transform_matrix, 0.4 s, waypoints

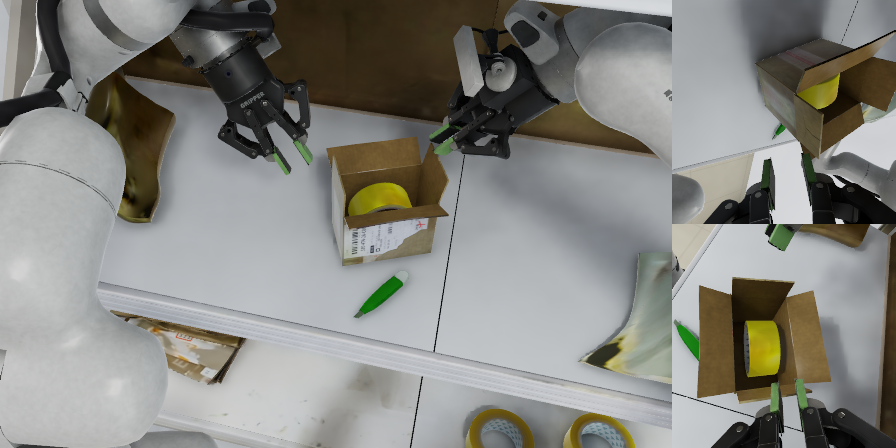R 422 -52 607, 6 64 -77, 88 33 34, 16. L 368 144 594, -20 -55 -81, 31 -82 48, 30. Camera -235 -14 1143, 67 11 -74, 16 -99 0
right matrix: -0.468 0.882 0.060 0.422 0.698 0.327 0.637 -0.052 0.542 0.340 -0.769 0.607; gripper: 0.016
left matrix: 0.931 0.305 -0.200 0.368 0.152 -0.822 -0.549 0.144 -0.332 0.481 -0.811 0.594; gripper: 0.030

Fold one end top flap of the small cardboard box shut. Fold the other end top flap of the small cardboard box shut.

right matrix: -0.512 0.844 0.160 0.431 0.716 0.317 0.622 -0.084 0.475 0.433 -0.766 0.583; gripper: 0.000
left matrix: 0.933 0.307 -0.189 0.360 0.159 -0.821 -0.549 0.117 -0.323 0.482 -0.814 0.576; gripper: 0.000
